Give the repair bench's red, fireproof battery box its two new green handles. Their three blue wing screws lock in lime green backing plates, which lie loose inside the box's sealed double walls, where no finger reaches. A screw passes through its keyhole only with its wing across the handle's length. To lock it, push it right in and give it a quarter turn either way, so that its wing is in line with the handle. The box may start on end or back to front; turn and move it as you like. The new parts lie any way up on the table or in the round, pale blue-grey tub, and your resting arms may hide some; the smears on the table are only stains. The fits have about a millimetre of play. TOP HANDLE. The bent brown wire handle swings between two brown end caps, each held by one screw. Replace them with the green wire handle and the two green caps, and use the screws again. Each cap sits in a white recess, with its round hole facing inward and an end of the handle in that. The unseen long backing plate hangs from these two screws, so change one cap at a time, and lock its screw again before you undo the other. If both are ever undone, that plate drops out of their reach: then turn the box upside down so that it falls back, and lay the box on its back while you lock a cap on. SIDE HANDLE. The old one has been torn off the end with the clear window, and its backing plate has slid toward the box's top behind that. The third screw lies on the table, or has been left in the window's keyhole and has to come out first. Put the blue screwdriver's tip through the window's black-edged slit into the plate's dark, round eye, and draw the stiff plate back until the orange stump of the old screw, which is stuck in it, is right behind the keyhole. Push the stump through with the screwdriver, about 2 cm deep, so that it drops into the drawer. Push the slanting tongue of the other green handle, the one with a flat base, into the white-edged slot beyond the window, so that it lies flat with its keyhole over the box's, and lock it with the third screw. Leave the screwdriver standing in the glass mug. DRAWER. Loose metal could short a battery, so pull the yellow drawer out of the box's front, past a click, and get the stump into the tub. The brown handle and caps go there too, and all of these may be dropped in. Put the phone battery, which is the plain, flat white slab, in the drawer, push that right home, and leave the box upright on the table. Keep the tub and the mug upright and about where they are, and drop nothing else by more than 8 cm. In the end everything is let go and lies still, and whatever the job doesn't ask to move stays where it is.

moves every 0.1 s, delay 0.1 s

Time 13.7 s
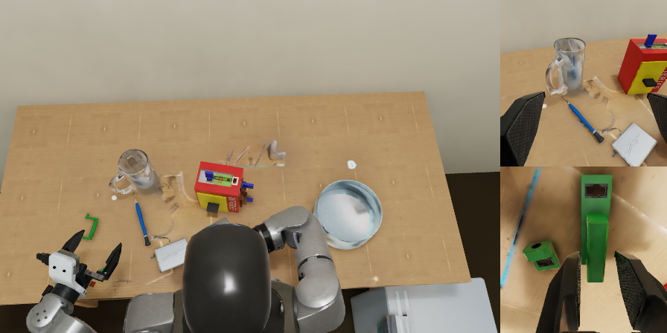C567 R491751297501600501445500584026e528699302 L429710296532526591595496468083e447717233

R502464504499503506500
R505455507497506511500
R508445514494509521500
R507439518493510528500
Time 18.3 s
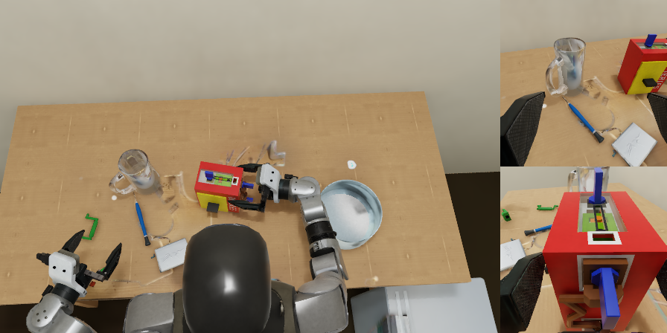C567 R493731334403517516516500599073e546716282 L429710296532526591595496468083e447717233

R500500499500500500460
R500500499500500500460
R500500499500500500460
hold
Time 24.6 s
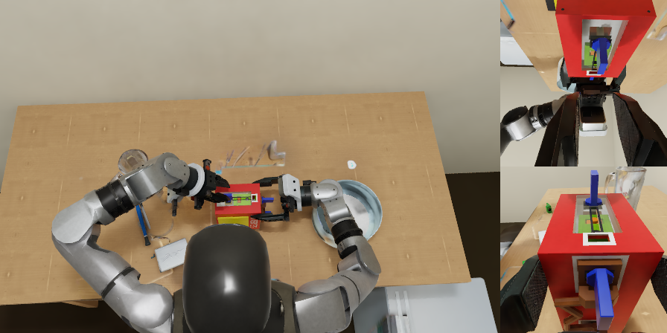C567 R505730322401515495495503600073e559709282 L493710323563578502496501600025e431669291

R500507499
R499506499
R499505498
R499504498
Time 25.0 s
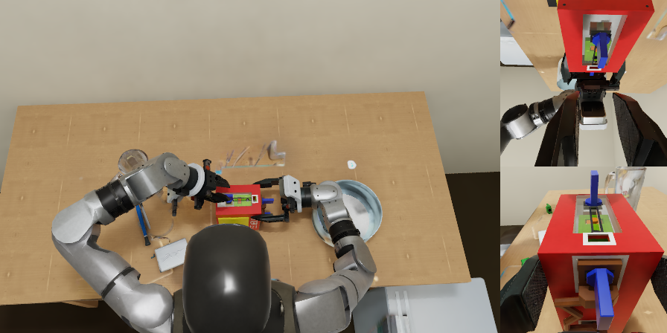C567 R505731322401513495495502600072e557710283 L493710323563578502496501600025e431669291

R500504498
R500504498
R500504498
R500504498
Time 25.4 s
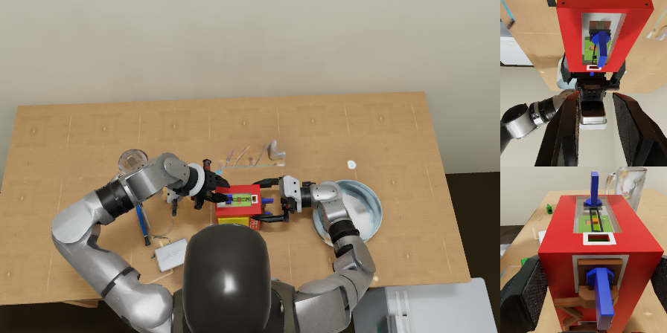C567 R505731322401513495495502600072e557710283 L493710323563578502496501600025e431669291

R500504498
R500503499
R500503499
R500503499
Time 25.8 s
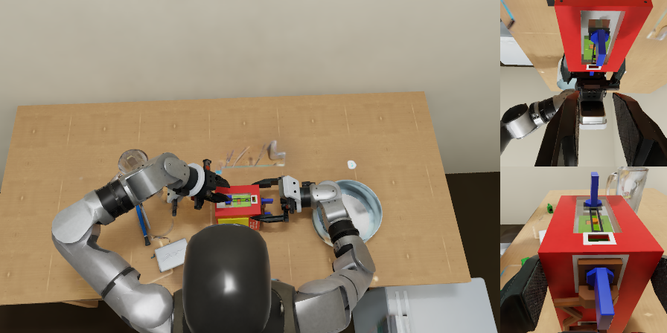C567 R505731322401514494494501600072e557710283 L493710323563578502496501600025e431669291

R500503499
R500503499
R501503499
R501502499
R500502499 L500507501500500500495
R500502499 L500513502500501500495
R500502499 L500518503
L500520503
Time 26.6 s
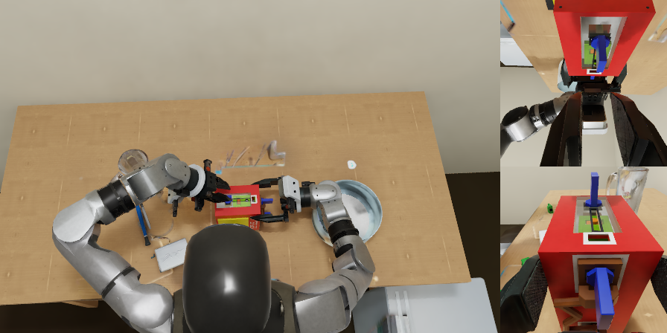C567 R505731322401513494494501600072e557710283 L493713323563578501497501600021e431669292

L500520502
L500517501
L499514501
L499512501
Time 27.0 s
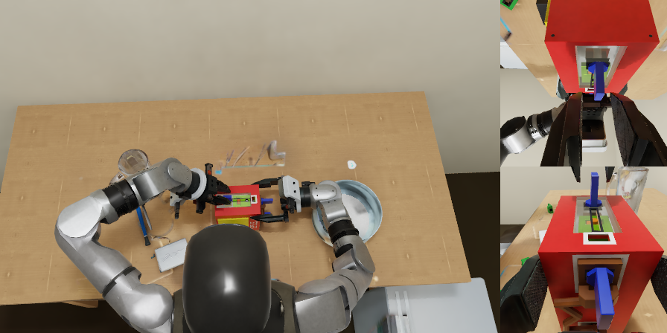C567 R505731322401513494494501600072e557710283 L493719323563578500497502600021e432669292

L500507501
L500503500
hold
hold
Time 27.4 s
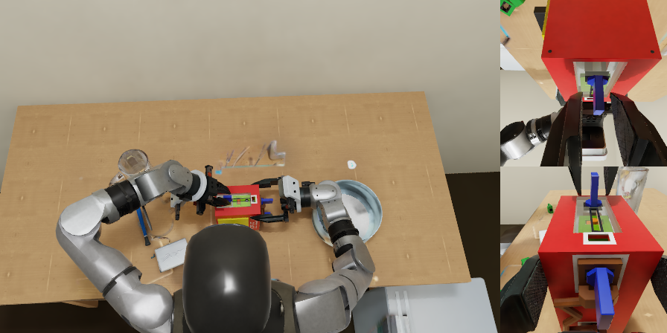C567 R505731322401513494494501600072e557710283 L493721324563578501497501600021e432670293

L500501500501501499479
L500500500501501499479
L500500500500500500492
L499500501500499500495
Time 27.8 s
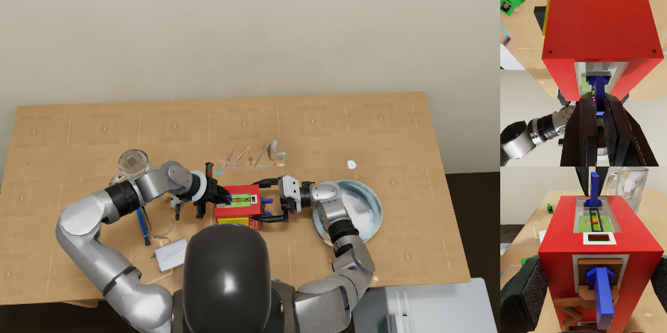C567 R505731322401513494494501600072e557710283 L493721323563577500498501600006e432669293

L499500501500499500495
L499500501500500500495
hold
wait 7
L500500501500491500495
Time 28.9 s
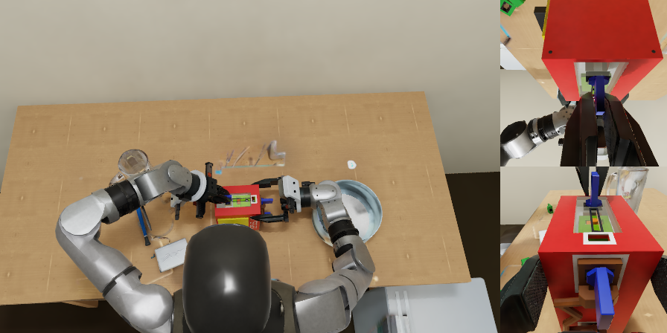C567 R505731322401513494494501600072e557710283 L493721323564577500498501600006e432669292

L500500501500483500495
L500499501500474500495
L500499501500470500495
L500499501500468500495
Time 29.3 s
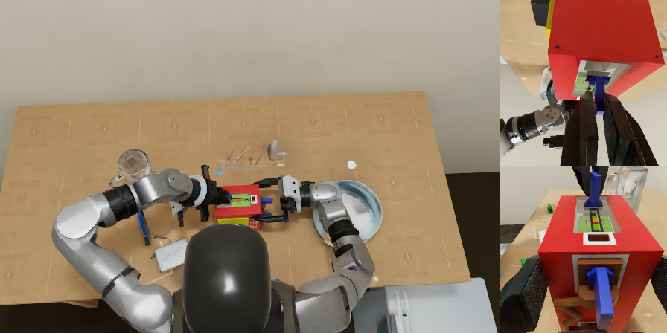C567 R505731322401513494494501600072e557710283 L492721324561577516472502596006e431669291

L500500501500468500495
R500502499 L500500501500468500495
R501502499 L500499501500467500495
R501502499 L500499501500467500495
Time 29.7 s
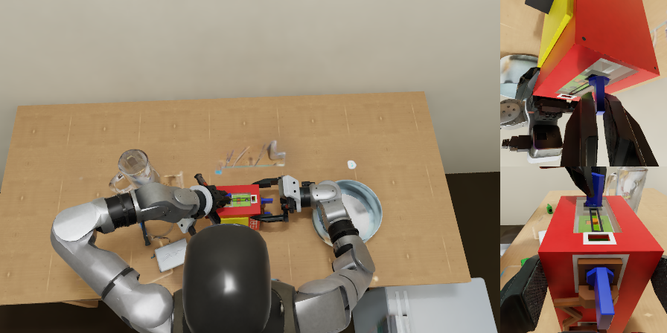C567 R504731322401513494495502600072e557710283 L492721324550578538438500579006e431671291

R501502499 L500499501500467500495
R500502499 L500499501500467499495
R501502499 L500499501500466499495
R501502499 L500499501500466498495
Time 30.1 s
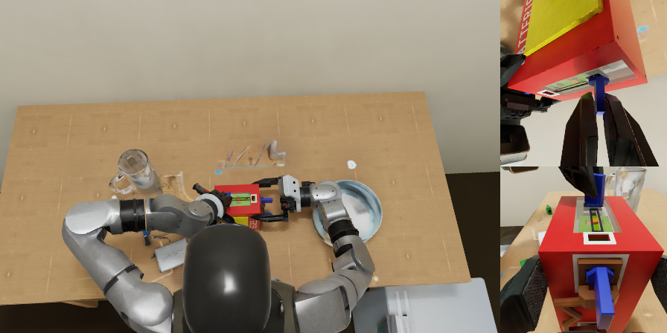C567 R504731323401513495495502600072e557710283 L491721324529578555413498549006e435675295

R501502498 L500499500500466498495
R501502498 L499499500500467497495
R501502498 L499499500500469497495e530503514
R501502498 L500499501500476498495e528486512
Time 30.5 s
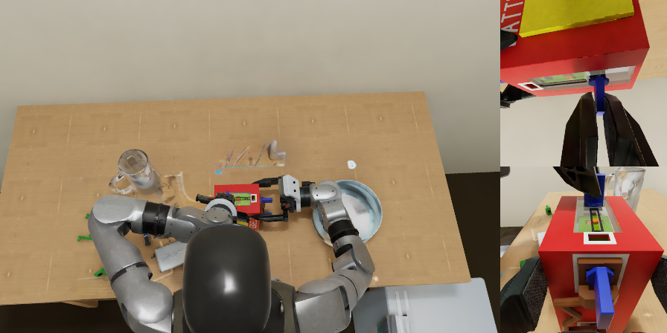C567 R504731323401513495496502600072e557710283 L491721324505578563401497512006e443680300

R501502498 L500500501500482498495
R501502498 L500501500500489498495
R501502498 L500501500500495498495e507494502
R501502498
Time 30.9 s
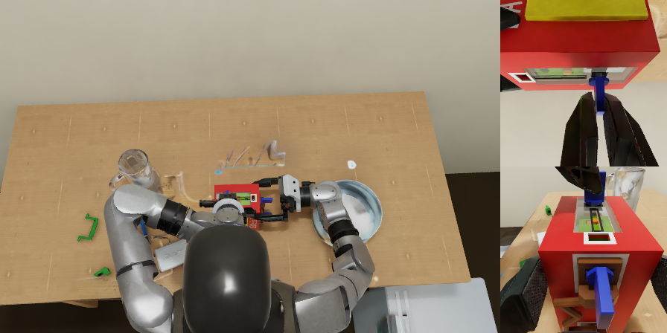C567 R504731323401513495496503600072e557710283 L490721324496577563400497496006e450676303

R501502498
R501502498
R501502498
R501502498
R501502498
R501502498 L501498499
R501502498 L501497498
R501502498 L501496498
